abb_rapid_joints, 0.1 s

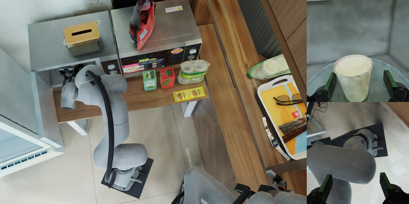R joints -20 -78 -27 -139 -8 55 -12, 18 -332 447, 3 35 -94, -24 -91 -35, 86. L joints 24 46 37 -119 -152 100 150, 472 777 122, 92 39 -7, 39 -92 0, 85. Camera -111 11 1589, 32 12 -94, 35 -94 0
T_ROB_R: MoveAbsJ [-19.5,-78.3,-26.6,-138.6,-7.9,55.0,-11.5], vmax, fine, tool0;
T_ROB_R: g_MoveTo 85.6;
T_ROB_L: MoveAbsJ [24.0,46.4,37.0,-119.5,-152.3,100.2,150.0], vmax, fine, tool0;
T_ROB_L: g_MoveTo 85.4;

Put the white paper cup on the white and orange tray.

T_ROB_L: MoveAbsJ [25.7,49.4,35.1,-114.8,-154.2,102.0,149.3], vmax, fine, tool0;
T_ROB_L: g_MoveTo 85.6;
